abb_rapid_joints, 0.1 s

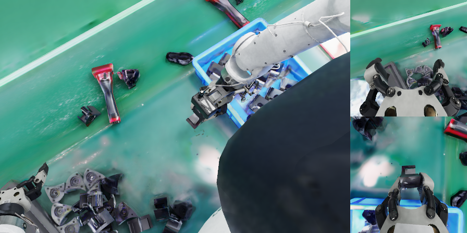R joints -157 60 105 -91 -28 -22 -26, 361 -147 105, -4 67 -74, 100 7 0, 43. L joints 87 -76 -111 -117 56 -26 -64, 459 336 251, 78 -25 -58, -29 -96 2, 120. Camera 172 79 992, 24 -17 -95, -57 -82 0
T_ROB_R: MoveAbsJ [-156.6,60.3,104.7,-91.2,-28.4,-21.6,-26.1], vmax, fine, tool0;
T_ROB_R: g_MoveTo 43.2;
T_ROB_L: MoveAbsJ [87.5,-75.7,-111.2,-116.7,56.1,-26.2,-64.4], vmax, fine, tool0;
T_ROB_L: g_MoveTo 120.2;

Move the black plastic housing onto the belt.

T_ROB_R: MoveAbsJ [-153.9,54.5,103.9,-92.9,-16.3,-18.5,-20.4], vmax, fine, tool0;
T_ROB_R: g_MoveTo 0.0;
